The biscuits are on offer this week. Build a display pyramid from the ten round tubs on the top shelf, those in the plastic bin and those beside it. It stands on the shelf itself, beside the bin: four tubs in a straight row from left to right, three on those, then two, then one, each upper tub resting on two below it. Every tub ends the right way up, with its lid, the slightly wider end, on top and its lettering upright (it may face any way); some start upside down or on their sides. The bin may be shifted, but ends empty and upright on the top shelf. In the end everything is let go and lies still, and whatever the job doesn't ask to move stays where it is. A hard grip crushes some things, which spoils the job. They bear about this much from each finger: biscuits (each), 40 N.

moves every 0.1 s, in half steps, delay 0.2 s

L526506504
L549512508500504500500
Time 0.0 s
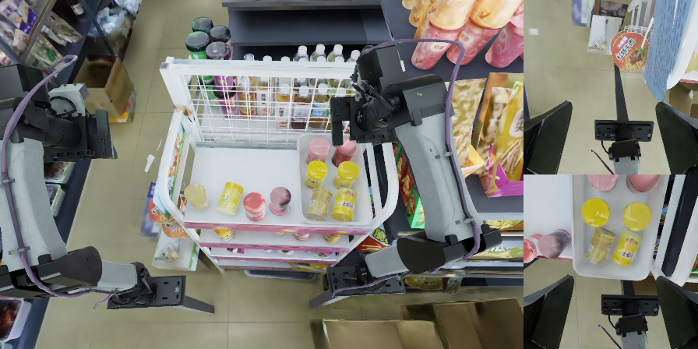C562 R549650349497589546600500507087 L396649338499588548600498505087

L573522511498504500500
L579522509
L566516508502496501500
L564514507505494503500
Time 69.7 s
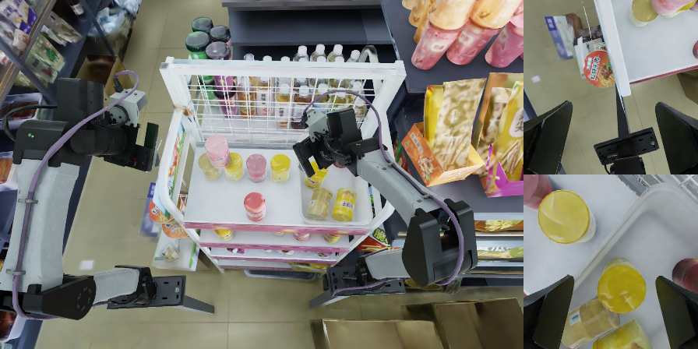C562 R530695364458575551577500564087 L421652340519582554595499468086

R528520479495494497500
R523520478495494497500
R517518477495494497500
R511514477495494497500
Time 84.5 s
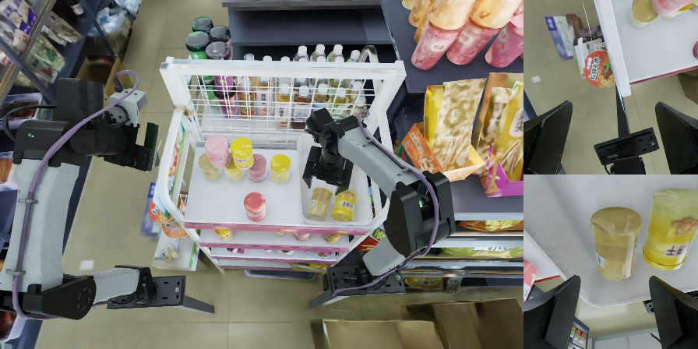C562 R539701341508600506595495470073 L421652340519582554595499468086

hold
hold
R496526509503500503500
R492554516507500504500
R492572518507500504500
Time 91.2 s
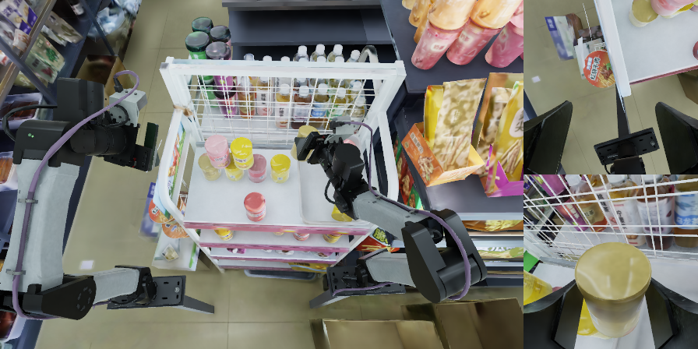C562 R525682376465511593590532530062 L421652340519582554595499468086

R414410478571464503490
R412428468563462497490
R433428469553470499490
R439442468542472494490
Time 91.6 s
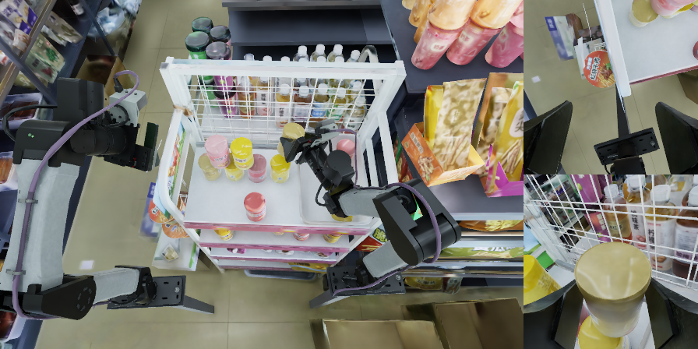C562 R513681377450494586584522550062 L421652340519582554595499468086

R445452470533474492490
R446464472526474489490
R455478476520480491490
R463486482517484494490
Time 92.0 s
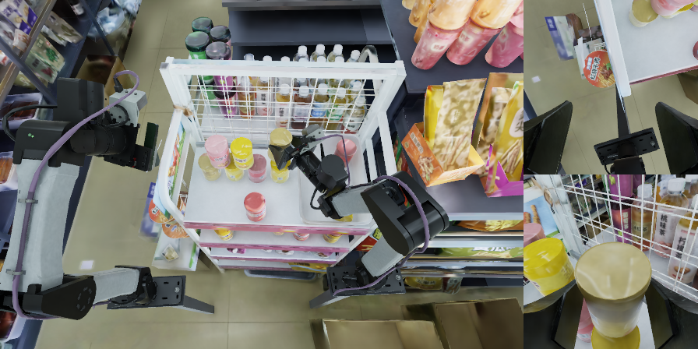C562 R504682373438491578577510563062 L421652340519582554595499468086

R470488487514488497490
R474486488512490497490
R479480489512492499490
R479480491513492501490
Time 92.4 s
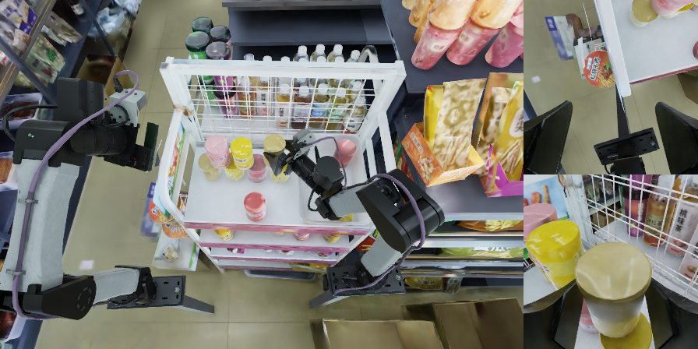C562 R501686370432495573573504568062 L421652340519582554595499468086

R481480490513494501490
R481484490511494501490
R479488491509494502490
R481490490507494502490
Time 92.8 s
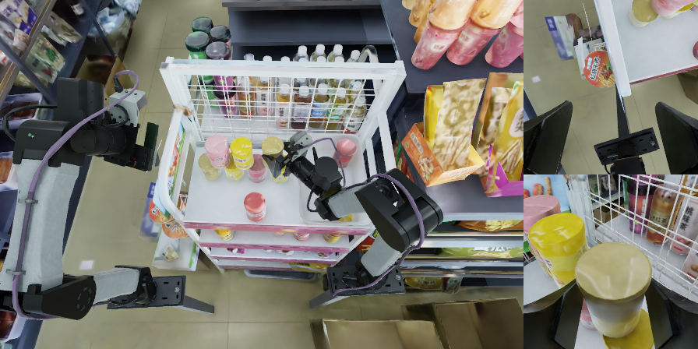C562 R499687369431497572572502570062 L421652340519582554595499468086

R484488492507494504490
R485488491505494505490
R486490493505496505490
R486488493505496503490
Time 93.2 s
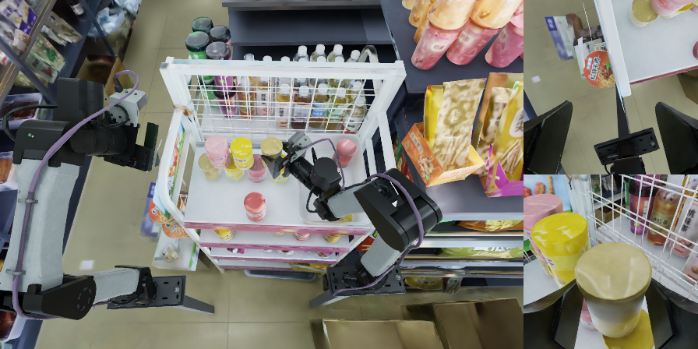C562 R499687369430496571571500570062 L421652340519582554595499468086

R486488493505496503490
R488490495503496503490
R493490496
R498490500
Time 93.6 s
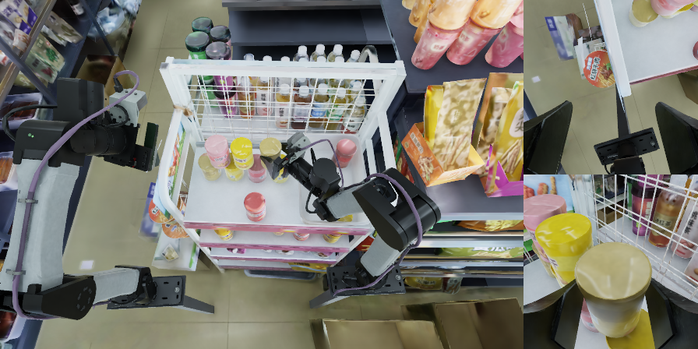C562 R498687368429496570571499571062 L421652340519582554595499468086

R498490500
R498490500
R498490500
R498490500
R498490500
R498490500
R499492502
R499490502
R499490502
R500492502
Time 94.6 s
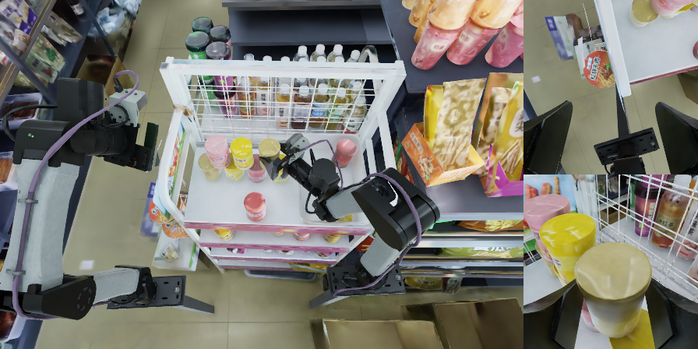C562 R497687368428495570570500572062 L421652340519582554595499468086

R500492502502500501523
R500492502502500501523
R500492502502500501517
R500496502
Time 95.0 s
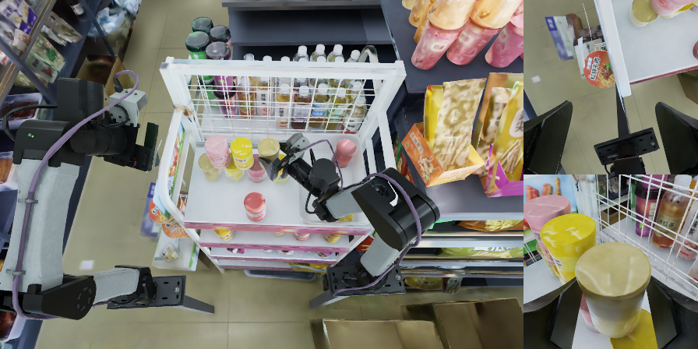C562 R497687368428495570570500572075 L421652340519582554595499468086

hold
hold
R502472501498502499500
R502444500495504497500
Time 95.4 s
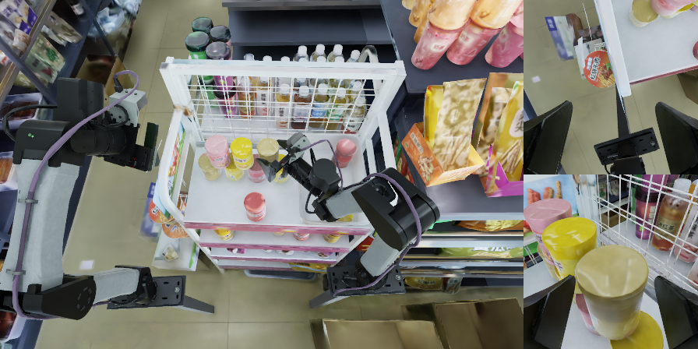C562 R497686368428494569569500572084 L421652340519582554595499468086

R507424496484510494500
R512422491475516490500
R522466490456524482500
R531514490442530473500
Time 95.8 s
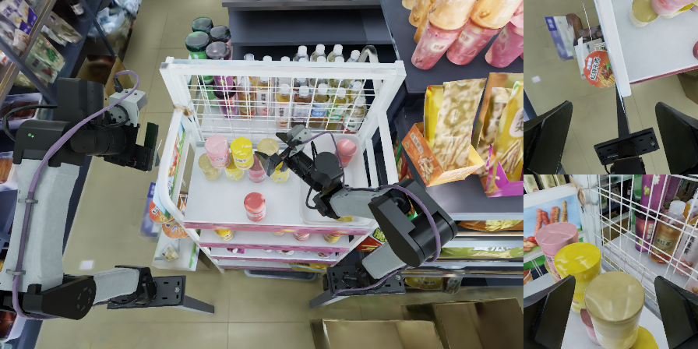C562 R496673367428490569569500572084 L421652340519582554595499468086

R541554490434534467500 L510502500501502498500
R550568484432536467500 L520506499503506497500
R560570477436538466500 L540516496505508495500
R565564472439540468500 L556522494506512492500
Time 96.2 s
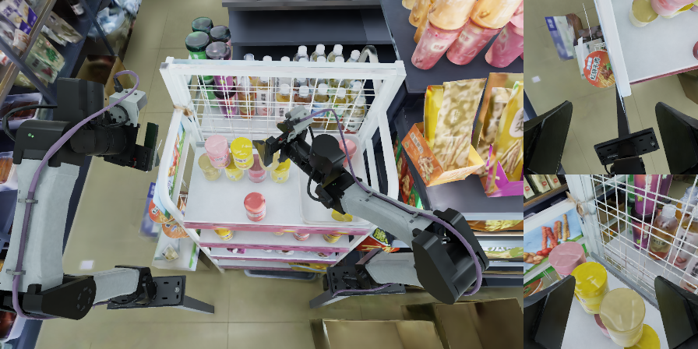C562 R496663366434505575575508565084 L422653340520582554595499467086

R572562468443540469495 L570526493512512491500
R579560462445540470495 L574526498516510488500
R570552466459532475500 L554516501514506490500
R573550463461532477500 L553516507516504490500
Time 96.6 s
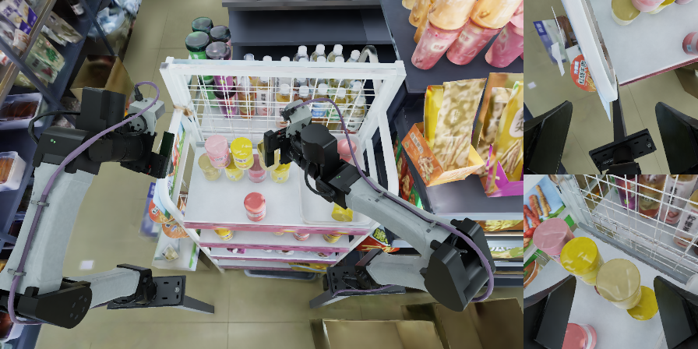C562 R501668363448532579585514551081 L431659339526582551591496459086

R577546460463532476500 L560520510516504490500
R568534465468528479500 L554518503514506490500
R573532461468528479500 L557520505514506490500
R580536458466530478500 L560522508518506489500
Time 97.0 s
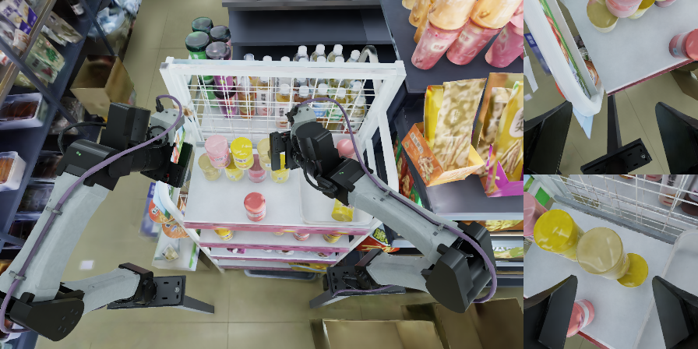C562 R508674360461550577592515537079 L440665338531580551588495453086

R575534461472528478500 L553518506516506490500
R581536460470530477500 L559520506516508488500
R586540458467532475500 L562520509518508487500
R580532464472530478500 L555516507516508490500
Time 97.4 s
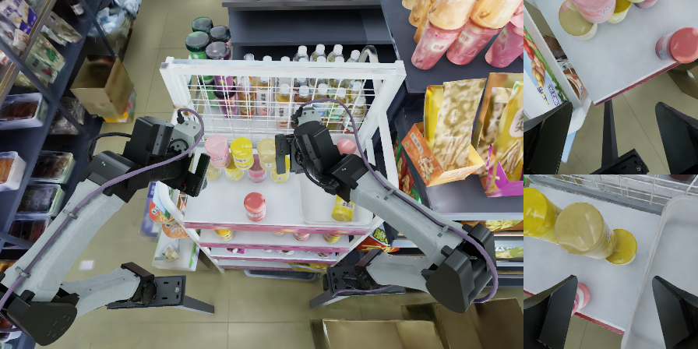C562 R514678355471562573595514527079 L449672337536578551585494448086

R588538464469532475500 L559520506516508488500
R593544461466534471500 L564522509518508487500
R584540465469530475500 L555520507514508490500
R587546462466530471500 L559522506514510490500
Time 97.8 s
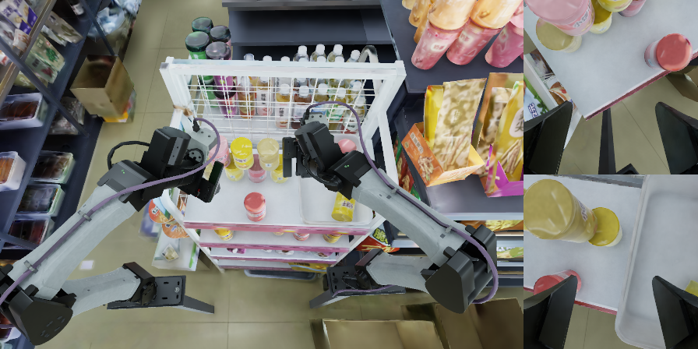C562 R521681352481572567598512515079 L457678336542575551581494442086

R595550458464532470500 L566526510514510490500
R585542462468528471500 L560530508510508491500
R591544459466530469500 L564538507511510493500
R594544456463532468500 L566536510512510491500
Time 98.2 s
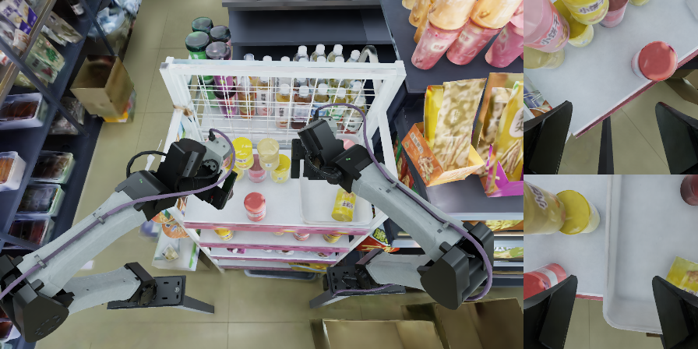C562 R528685349494581559600507502079 L466683335547572551576495436086

R587538460468528471500 L560528508510510491500
R588538456466528469500 L562530509511510493500
R586534454468526471500 L560526510511510493500
R588534456468526469500 L562530507511510493500
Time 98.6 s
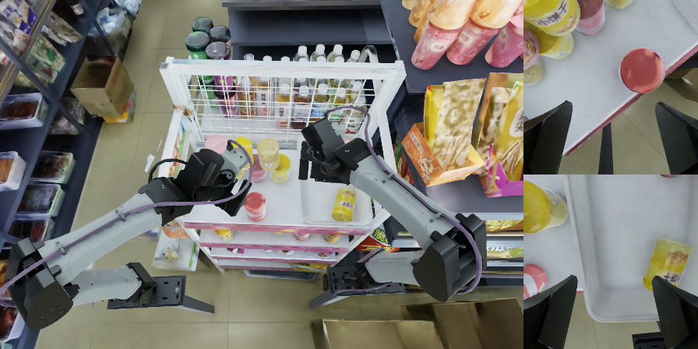C562 R536690346506587549599499489079 L474690334552570549572496430086

R574526459473520474500 L543522506509506494500
R568522459475518473500 L535516508509506494500
R564518459475516475500 L533510508509504494500
R564518459475516475500 L534514506507506496500
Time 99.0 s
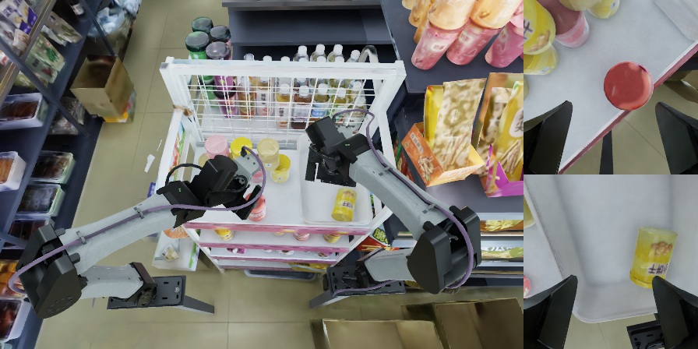C562 R542694345514591540598493480079 L482694334555569548568497427086

R562516460475514475500 L530518503506506499500
R558514461478512477500 L525516502506504499500
R556512461478512477500 L521514503506504499500
R554510462478510477500 L521514503506504499500
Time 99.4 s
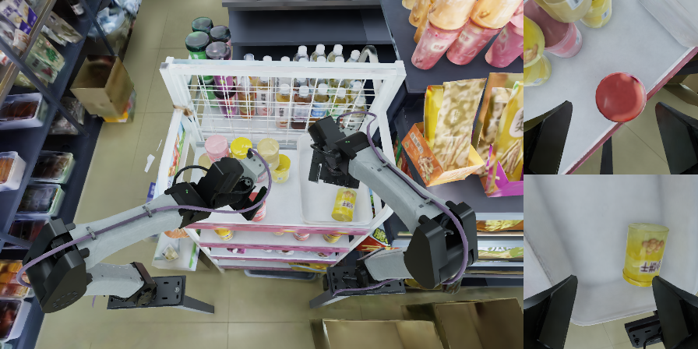C562 R546696344519592534596489475079 L486696335557567548566497425086

R556510459478510477500 L519516503504504499500
R552508460480510478500 L517516502504504499500
R548506461482508478500 L513512501
R546504462483506480500 L509508502
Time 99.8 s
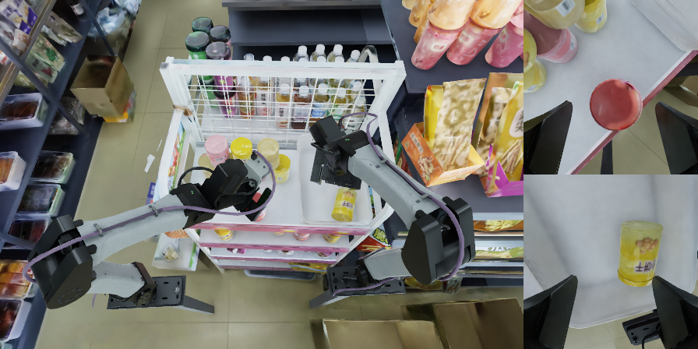C562 R548697343522593531595487473079 L489697335558566547565497424086

R544504462483506480500 L506506501
R544504462483506480500 L506506501
R542504463483504480500 L504508499
R538504464483504482500 L504508499
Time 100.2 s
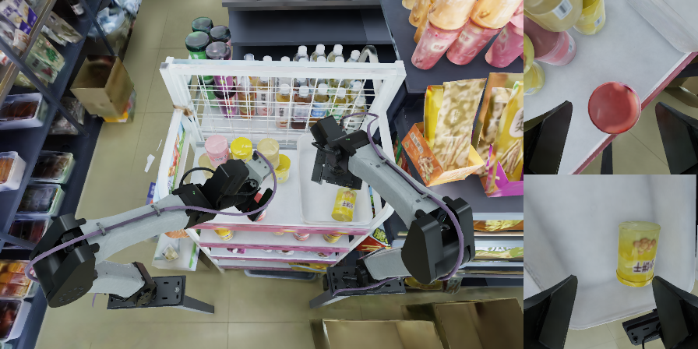C562 R549698343523593530595486472079 L489698335559566547565497424086

R529502468485502487500 L504508499
R520502474487502491500 L502504501
R512502481490500494500
R505502488493500498500
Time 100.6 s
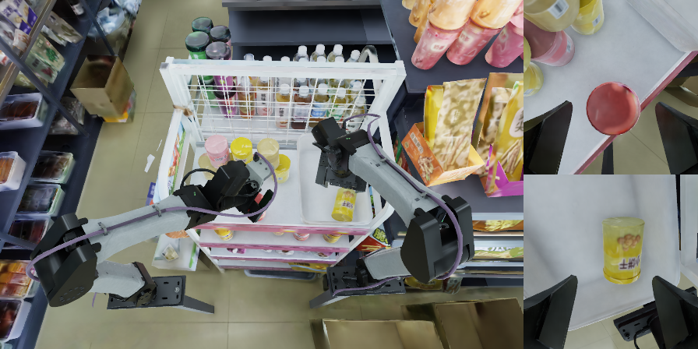C562 R553698341529592525593479470079 L490699335559565547564498423086

R501500494
hold
hold
R497500503
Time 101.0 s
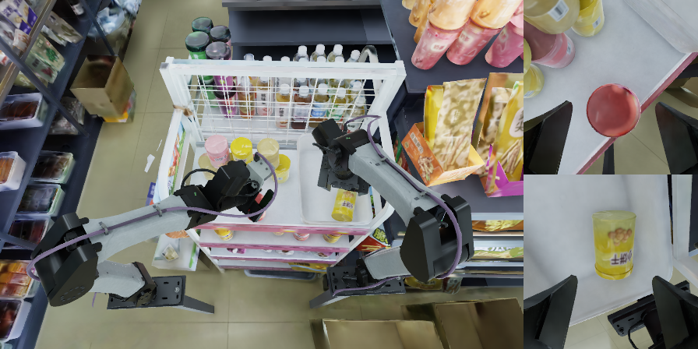C562 R554698338532592522592475471079 L490698335559565548564498423086

R497500503
R497500503
R497500503
R497500503
R497500503
R497500503
R497500503 L507516504505500497500
R497500503 L513530511508500492500
L515550511508500492500
L515554513506500492500
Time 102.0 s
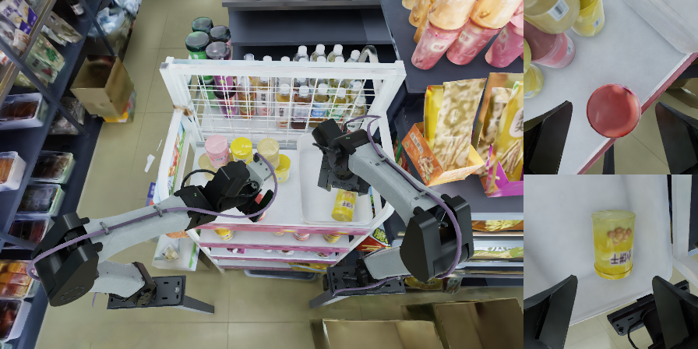C562 R554698338532592522592475471079 L490700335559564548564499423086

L510544506505500497500
L504534501502500500500
L504514501
L505502505
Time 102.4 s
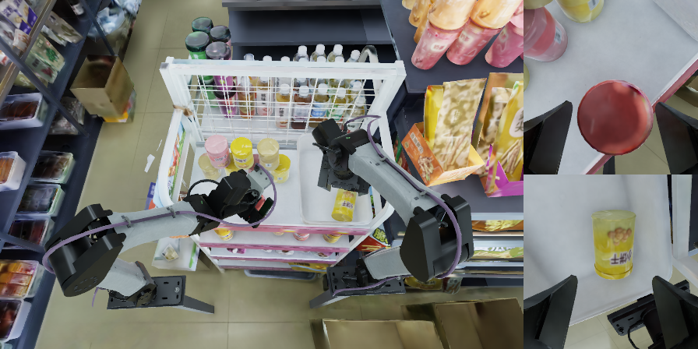C562 R554698338532592522592475471079 L489712335558566548564499423086

L507496504
L505496505
L505498503
L505498503
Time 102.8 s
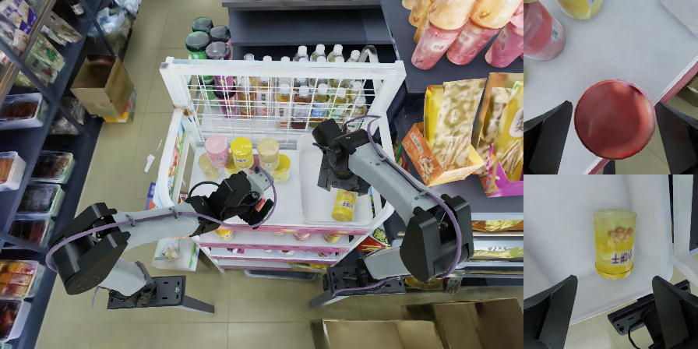C562 R554698338531593521593475471079 L489713335559565548564499423086

L502498501500502500493
L502498501500502500493
L502498501500502500486
L502498501500500498486
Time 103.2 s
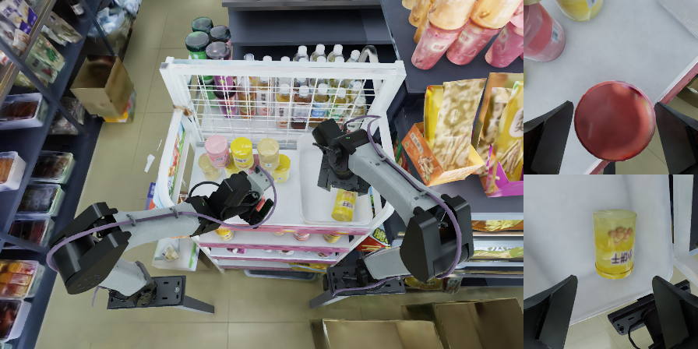C562 R554698338531593521593475471079 L490713335559565548564499423082

L502496501500500498486
L502496501500500498486
L502496500500500498486
L502496500500500498486
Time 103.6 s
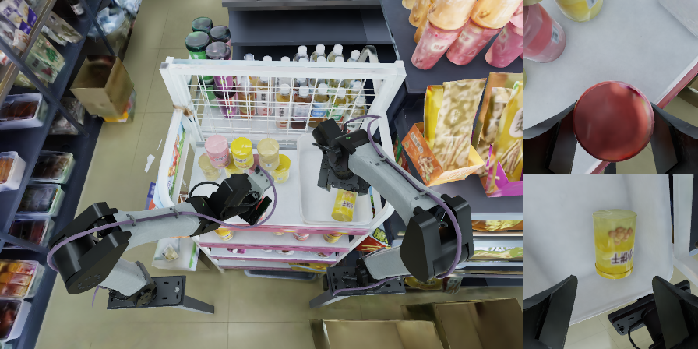C562 R554698338531593521593475471079 L490713335559565548564500423065

L502498500500500500493
L500496502500500500493
L500468502500500498493
L499438502
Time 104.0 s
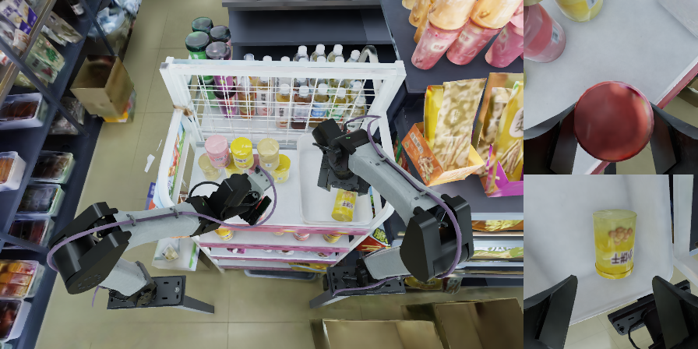C562 R554698338531593521593475471079 L490713335559565548564500423064

L497394505502500493490
L495354512507500488490
L490332519508500484490
L483336523507500486490
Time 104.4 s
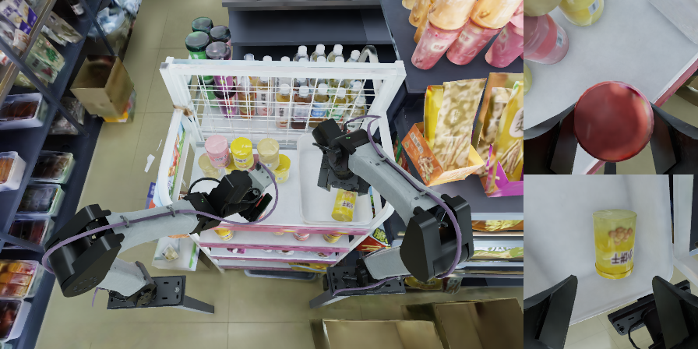C562 R554698338531593521593476471079 L490706336559565549564500423064

L483350523501500494490
L484358520498502499490
L490370535495500503490
L494386553491500506490
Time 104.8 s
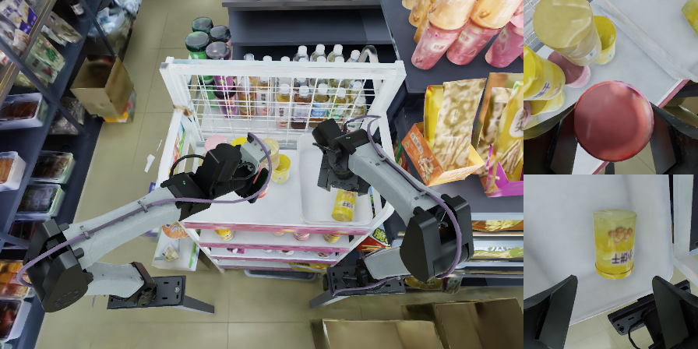C562 R554698338531593521593476471079 L491680343563555554566498425064

L495440565487498514490
L492486566482498519490
L489512554482500521490
L489510538485502516490
